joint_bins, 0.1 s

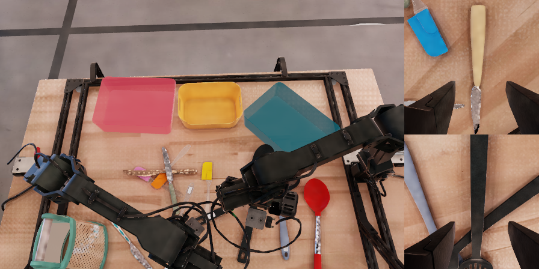R joints 17 111 84 -65 -1 -58, -98 -125 97, 0 -2 -100, 28 96 -2, 45. L joints -29 130 112 -74 1 -75, -217 84 85, 1 2 -100, -70 -71 -2, 44. Camera -291 3 902, 45 1 -90, -2 -100 -2

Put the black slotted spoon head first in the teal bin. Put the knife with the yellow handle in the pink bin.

127 130 121 138 128 127 142 128 130 120 138 128 127 139
